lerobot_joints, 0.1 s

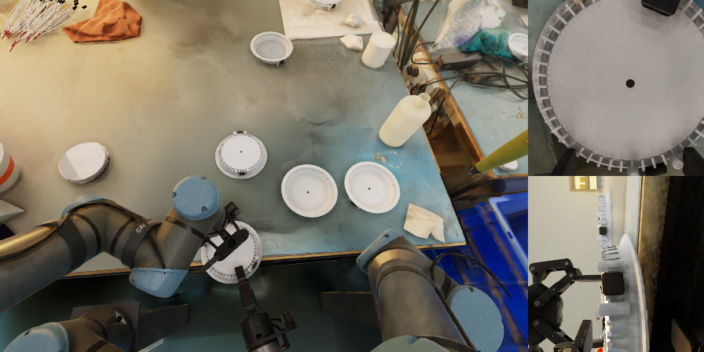R joints 40 -125 -132 -90 23 258, 134 49 7, 96 26 -11, -10 -3 -99, 68. L joints -119 -88 -142 -40 91 113, 237 105 28, 0 0 -100, -61 79 0, 87. Camera 82 22 731, 41 -8 -91, -8 -100 5
{"right_j1.pos": 39.6, "right_j2.pos": -125.1, "right_j3.pos": -132.0, "right_j4.pos": -89.6, "right_j5.pos": 23.1, "right_j6.pos": 258.1, "right_grip.pos": 78, "left_j1.pos": -118.8, "left_j2.pos": -87.7, "left_j3.pos": -141.6, "left_j4.pos": -39.5, "left_j5.pos": 90.8, "left_j6.pos": 113.3, "left_grip.pos": 100}

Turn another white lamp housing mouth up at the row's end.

{"right_j1.pos": 39.6, "right_j2.pos": -125.1, "right_j3.pos": -132.0, "right_j4.pos": -89.6, "right_j5.pos": 23.1, "right_j6.pos": 258.1, "right_grip.pos": 78, "left_j1.pos": -118.4, "left_j2.pos": -86.7, "left_j3.pos": -141.0, "left_j4.pos": -41.0, "left_j5.pos": 90.8, "left_j6.pos": 113.7, "left_grip.pos": 100}
